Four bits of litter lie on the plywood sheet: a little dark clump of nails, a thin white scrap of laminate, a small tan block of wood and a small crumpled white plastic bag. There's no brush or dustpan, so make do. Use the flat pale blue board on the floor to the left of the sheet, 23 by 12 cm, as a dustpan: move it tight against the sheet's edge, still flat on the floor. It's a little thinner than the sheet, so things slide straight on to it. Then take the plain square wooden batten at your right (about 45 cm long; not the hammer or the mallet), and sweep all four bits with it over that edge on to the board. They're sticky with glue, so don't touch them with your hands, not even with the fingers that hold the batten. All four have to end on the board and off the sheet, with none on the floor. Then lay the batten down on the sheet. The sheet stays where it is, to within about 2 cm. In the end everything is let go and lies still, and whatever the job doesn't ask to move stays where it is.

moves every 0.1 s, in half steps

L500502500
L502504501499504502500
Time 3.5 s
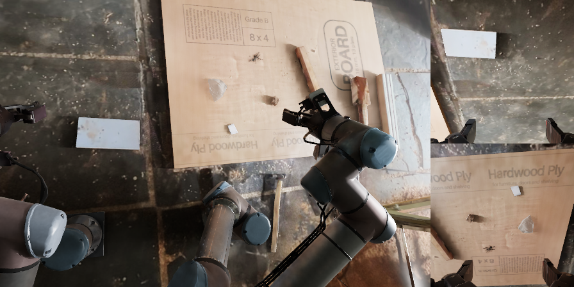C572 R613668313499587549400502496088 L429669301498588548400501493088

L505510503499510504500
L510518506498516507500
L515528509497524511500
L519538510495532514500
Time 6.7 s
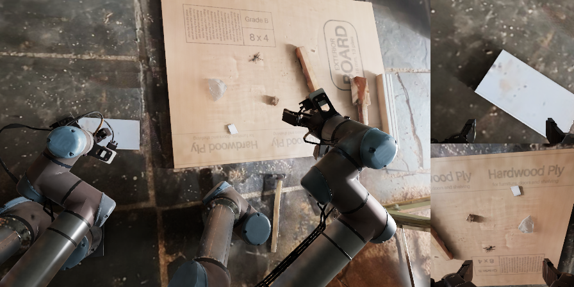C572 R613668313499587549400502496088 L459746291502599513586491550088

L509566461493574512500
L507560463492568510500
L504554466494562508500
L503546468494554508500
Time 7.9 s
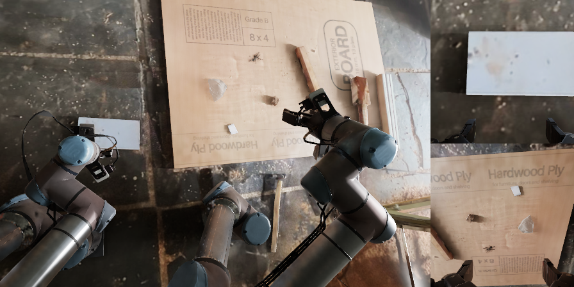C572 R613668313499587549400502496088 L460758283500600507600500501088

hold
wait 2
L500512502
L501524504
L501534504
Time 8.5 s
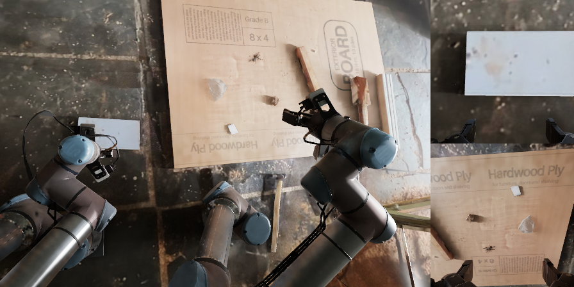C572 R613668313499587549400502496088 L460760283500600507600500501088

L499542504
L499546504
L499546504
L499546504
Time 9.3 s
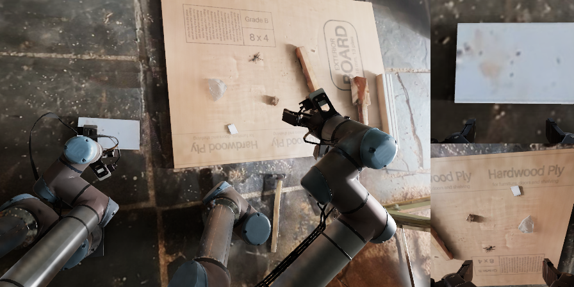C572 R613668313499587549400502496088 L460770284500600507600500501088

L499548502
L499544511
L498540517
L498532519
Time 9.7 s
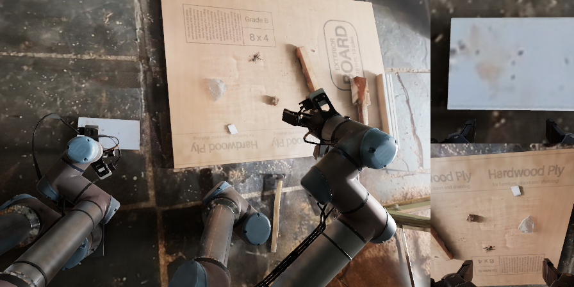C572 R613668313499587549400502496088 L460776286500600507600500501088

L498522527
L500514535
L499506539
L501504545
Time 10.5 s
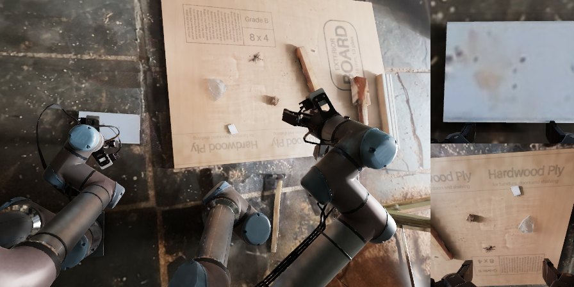C572 R613668313499587549400502496088 L460778295500600507600500501088

L499500548
L499500548
L499500548
L499500548
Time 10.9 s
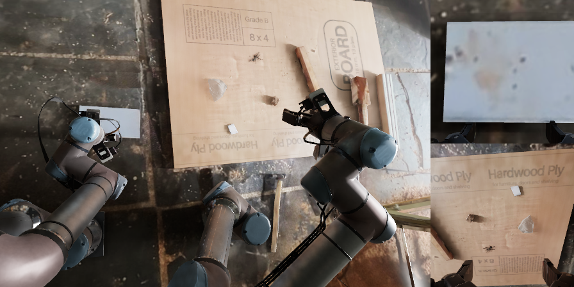C572 R613668313499587549400502496088 L460778301500600507600500501088

L499500548
L499500548
L499500548
L499500548
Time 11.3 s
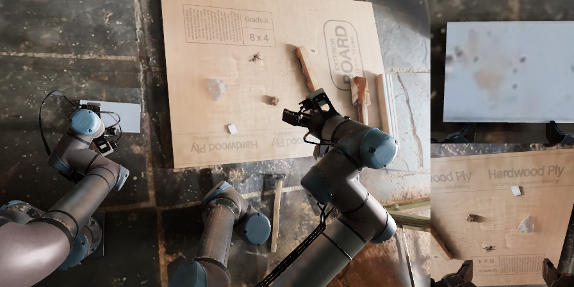C572 R613668313499587549400502496088 L460778306500600507600500501088

L499500548
L499500546
L499500548
L499500548
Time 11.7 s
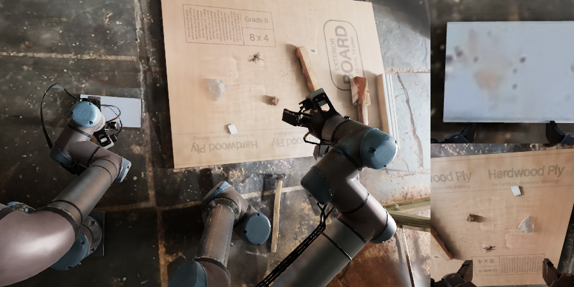C572 R613668313499587549400502496088 L460778312500600507600500501088

L499500548
L499500548
L499500548
L499500546
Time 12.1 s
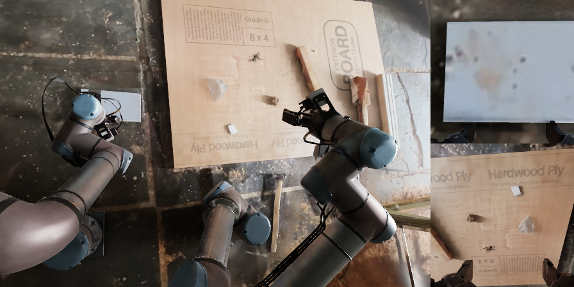C572 R613668313499587549400502496088 L460778318500600507600500501088

L499500548500502500500
L497500548500504500500
L497500546500506500500
L493500547500512500500
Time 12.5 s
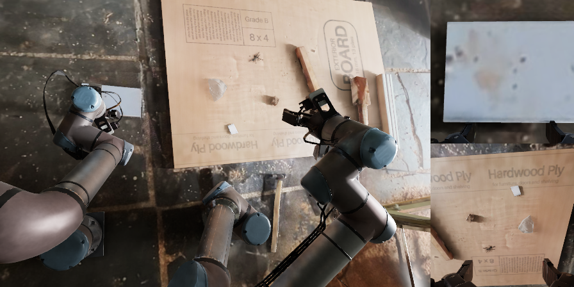C572 R613668313499587549400502496088 L460778324500600507600500499088

L491500546500518502500
L488500544500520502500
L488500544500524500500
L489500546500526500500
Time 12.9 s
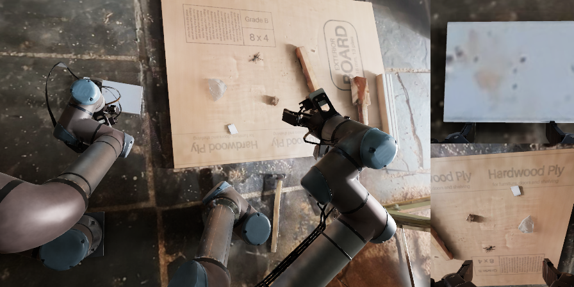C572 R613668313499587549400502496088 L459778329501600507600500491088

L489500546500526500500
L491500546500526500500
L491500548500526500500
L493500545500526500500
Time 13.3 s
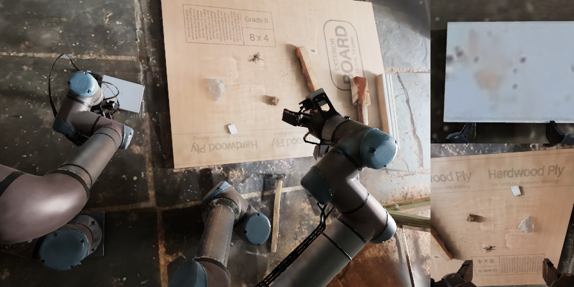C572 R613668313499587549400502496088 L458778335502600507598500480088

L495500547500526500500
L495500547500526500500
L497500546500526500500
L499500548500526500500
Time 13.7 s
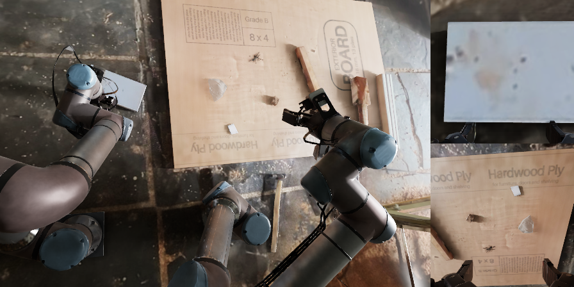C572 R613668313499587549400502496088 L457778340502600507595500470088

L499500548500526500500
L501500547500526500500
L503500547500526500500
L503500547500526500500
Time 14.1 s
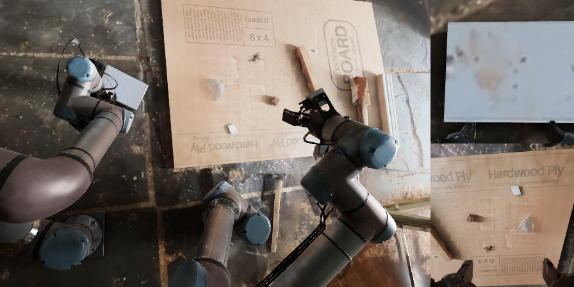C572 R613668313499587549400502496088 L457778346503600507591500459088

L505500546500526500500
L505500546500526500500
L507500546500526500500
L509500545500526500500
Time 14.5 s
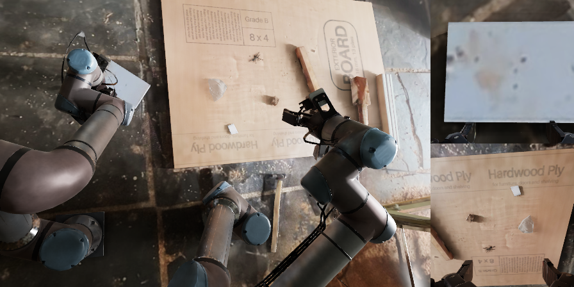C572 R613668313499587549400502496088 L458778352504600506586500450088

L509500545500526500500
L511500547498526500500
L513500544499526502500
L513500544500526502500
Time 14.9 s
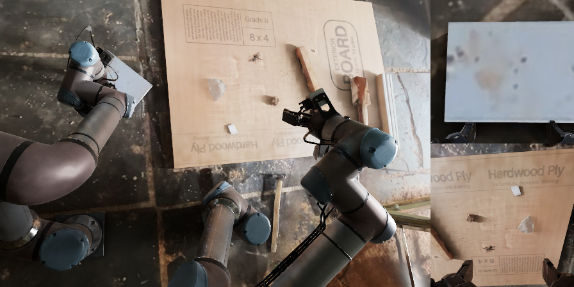C572 R613668313499587549400502496088 L459778357504600506580500440088

L515500544500526500500
L517502543500526500500
L519502543500526500500
L519500543500528500500
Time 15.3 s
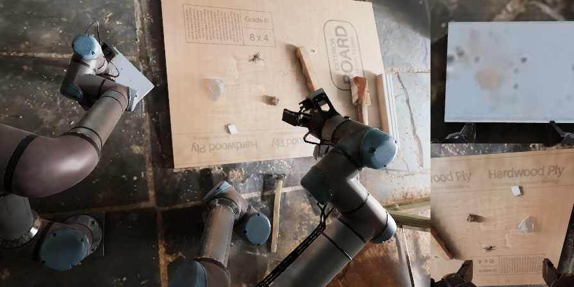C572 R613668313499587549400502496088 L461778362505600505573500432088

L521500542500526500500
L523500542500526500500
L525500541500526500500
L527500541500526500500
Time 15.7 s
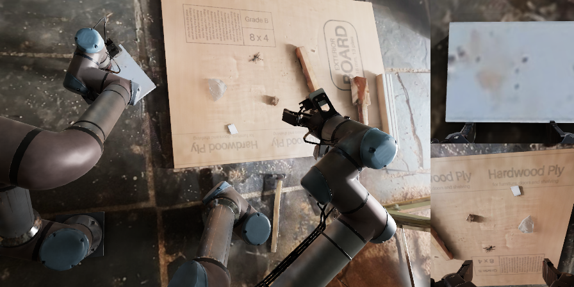C572 R613668313499587549400502496088 L463778368505600505566500424088

L528500540500528500500
L528500538500528500500
L528500538498526500500
L530500538498526500500
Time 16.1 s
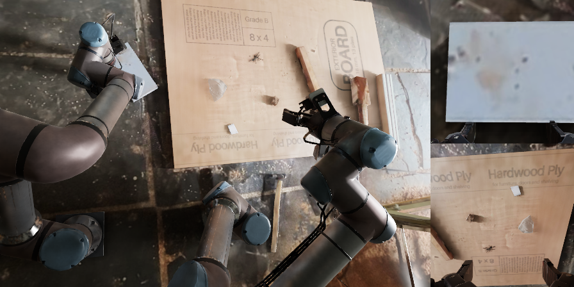C572 R613668313499587549400502496088 L466778372506600504557500418088

L532502537498526500500
L531502536500526500500
L533502535500528500500
L535500533500528500500
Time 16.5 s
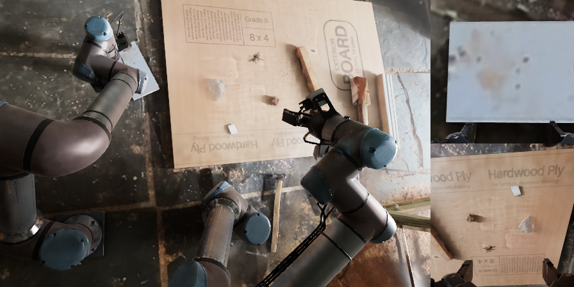C572 R613668313499587549400502496088 L470778377506600503547500412088

L535500533500526500500
L537500532500526500500
L539500532500526500500
L538500530500526500500
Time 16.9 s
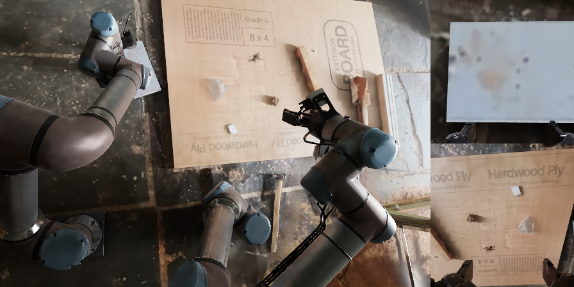C572 R613668313499587549400502496088 L474778381507600503537500407088

L540500527500526500500
L537500524500526500500
L536500522500524500500
L531502519500520500500
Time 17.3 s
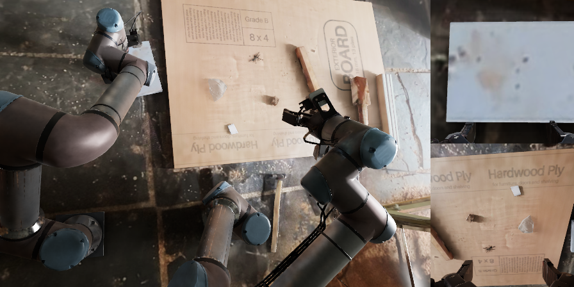C572 R613668313499587549400502496088 L478778384507600502527500404088

L531502517500518500500
L529502516500516500500
L526500514500516502500
L524500513500514502500
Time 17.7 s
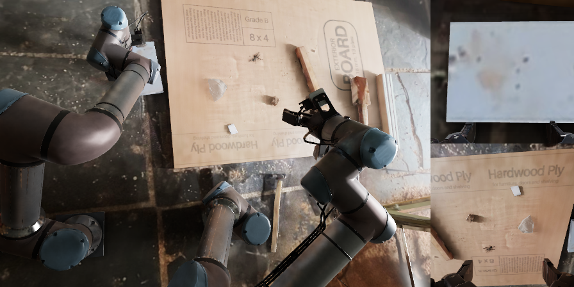C572 R613668313499587549400502496088 L481778386507600502521500402088

L521500511499514502500
L519500510498512500500
L518500508498510500500
L516502506500508500500
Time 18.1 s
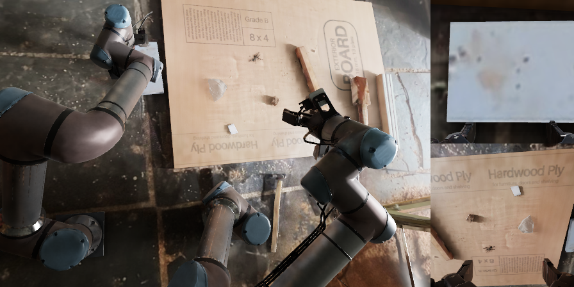C572 R613668313499587549400502496088 L483778388507600501516500401088

L516502504500506500500
L515502502
L515500502
L515500501
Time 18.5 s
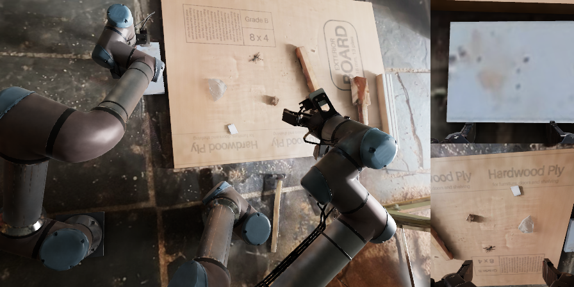C572 R613668313499587549400502496088 L485778388507600501514500401088

L513500501500504500500
L513500501
L511502501
L511502501
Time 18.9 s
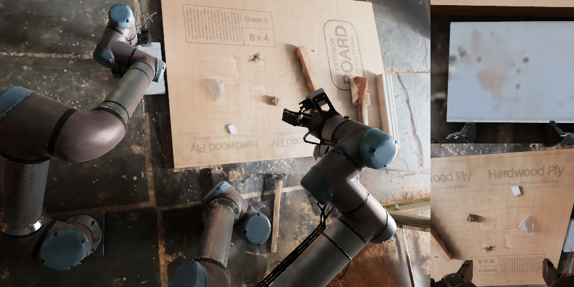C572 R613668313499587549400502496088 L486778388507600501513500401088

L511502501
L511500501
L511500501500502500500
L511500501
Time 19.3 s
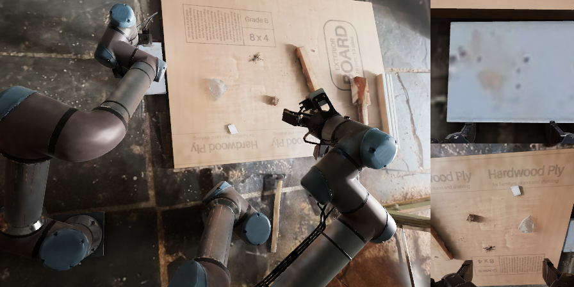C572 R613668313499587549400502496088 L487778389507600501512500401088

L513500501
L512502499498504500500
L510502500
L508502498
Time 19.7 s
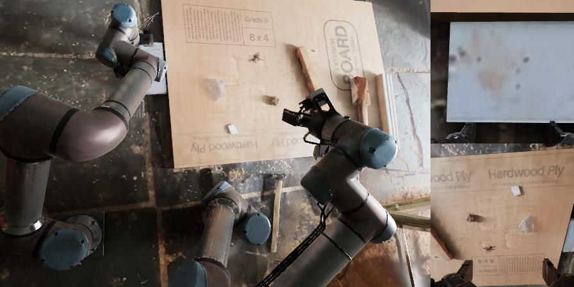C572 R613668313499587549400502496088 L488778389507600501511500401088

L506500499
hold
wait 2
L506502499
L508502500
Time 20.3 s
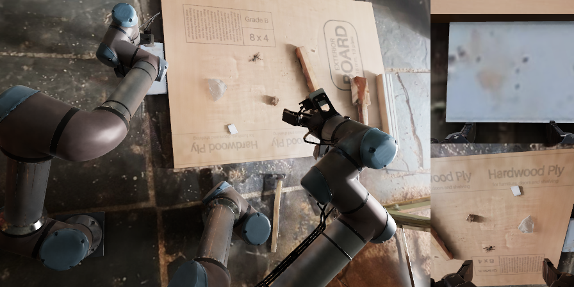C572 R613668313499587549400502496088 L488778389507600500510500401088

L511502501
L513500501
L511500501
L508500500
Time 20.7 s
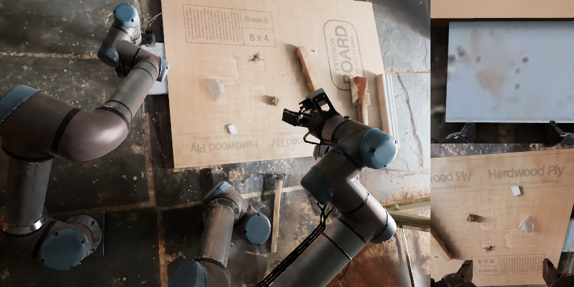C572 R613668313499587549400502496088 L489778389507600500510500401088

L500490500
L494480499
L489470499
L485458499
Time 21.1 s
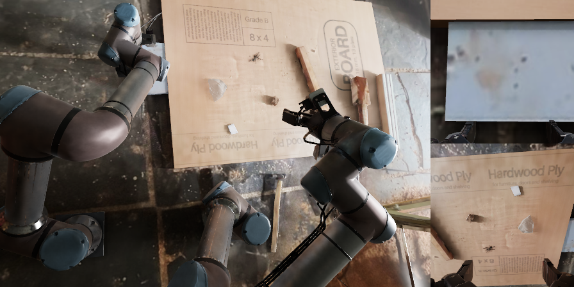C572 R613668313499587549400502496088 L489777389507600500510499401088

L484452500
L482450500
L485460499
L490472500
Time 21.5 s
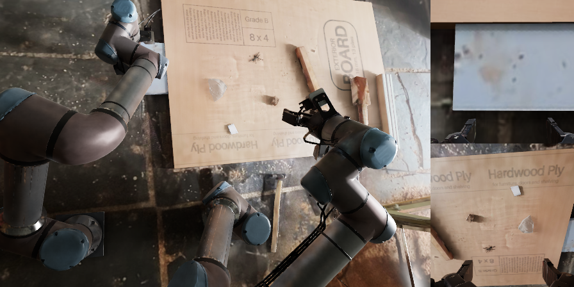C572 R613668313499587549400502496088 L488772389507600500510499401088

L494482501
L496488501
L496492501
L496492501
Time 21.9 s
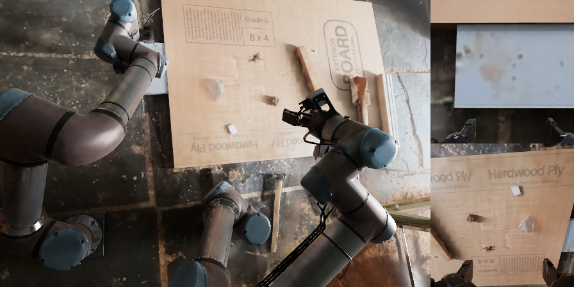C572 R613668313499587549400502496088 L487771389507600500510499401088

L496494501
L498494500
L498494500
L498496500
L498496500
L498496500
L498496500
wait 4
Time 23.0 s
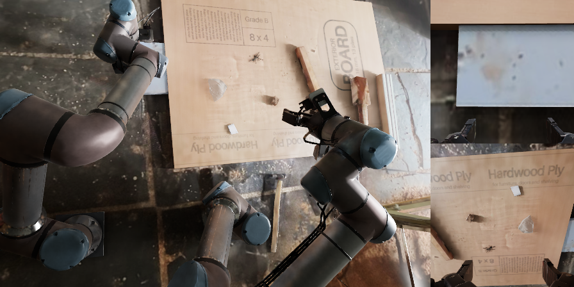C572 R613668313499587549400502496088 L487770389507600500510500401088

L490488500499500496500
L465452498497500486500
L426398493493500473500
L384334487493500456500
L348270476495500439500
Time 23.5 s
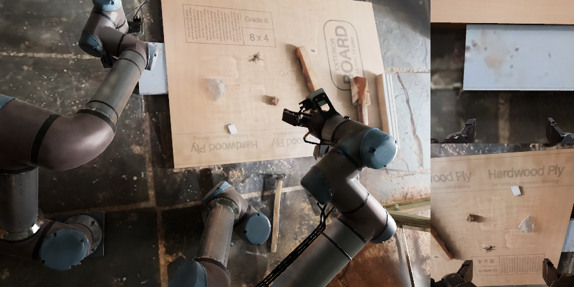C572 R613668313499587549400502496088 L479759388517599498510496401088

L373304478498500449500
L358270465502500442500
L396330472504500458500
L381296461510498450500
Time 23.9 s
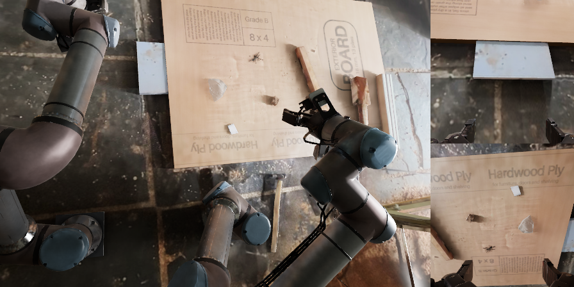C572 R613668313499587549400502496088 L463734384538592497509493401088

L375278451514496449500
L399318459514496457500
L403320456515496461500
L425358463513496470500
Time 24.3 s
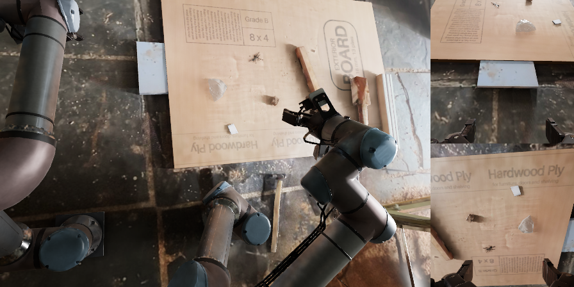C572 R613668313499587549400502496088 L450711379555584503510497401088

L446400474511498479500
L467436483507498486500
L484466492504500493500
L493482498
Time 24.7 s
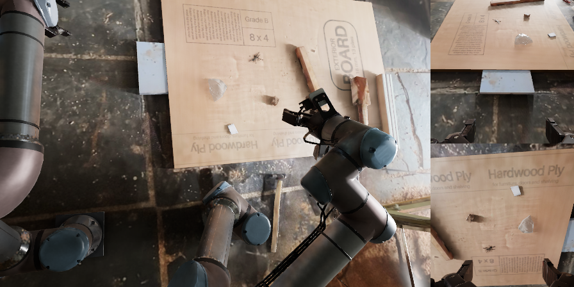C572 R613668313499587549400502496088 L445702376561579506511499401088

L498492499
L498496500
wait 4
R507500504
R527504516498498499500
